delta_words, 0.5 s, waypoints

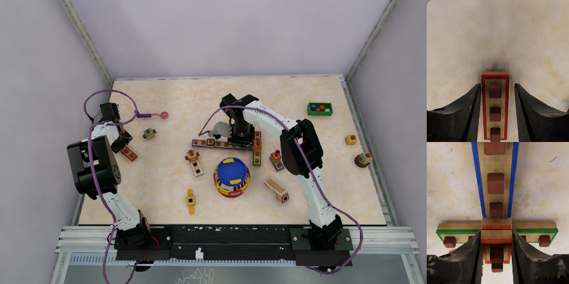R 111 922 515, 1 100 -1, 11 1 99, 31. L -420 933 527, -39 86 33, 64 0 77, 39. Camera 959, -3 87 50, 100 4 0

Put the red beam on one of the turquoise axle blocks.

R right 0 tipaway 0 close 14 L left 1 down 6 near 4 tipnear 1 close 22
